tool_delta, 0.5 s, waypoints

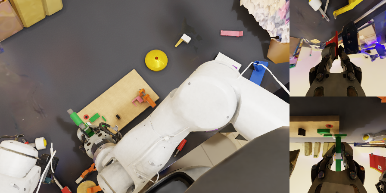R -170 938 153, -46 70 54, -76 0 -65, 17. L -373 824 57, -48 87 14, -27 0 -96, 6. Camera 1001, 0 96 27, 100 0 0

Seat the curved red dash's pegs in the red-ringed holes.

R507498507500500500483 L500500500500500500494
